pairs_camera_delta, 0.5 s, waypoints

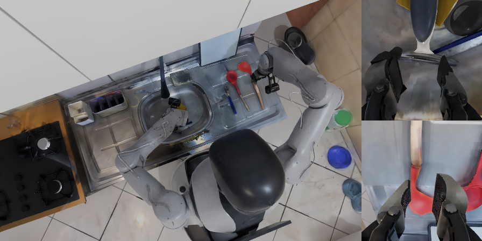R 425 -230 1306, 2 23 97, -93 36 -7, 27. L -47 3 1377, -11 8 99, 98 17 10, 40. Camera 1345, 0 -13 -99

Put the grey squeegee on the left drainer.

R: position x=+0 y=+0 z=+0 grip=+1 | L: position x=-7 y=+11 z=+55 rotation rx=+1.2 ry=+6.7 rz=-1.1 grip=-1
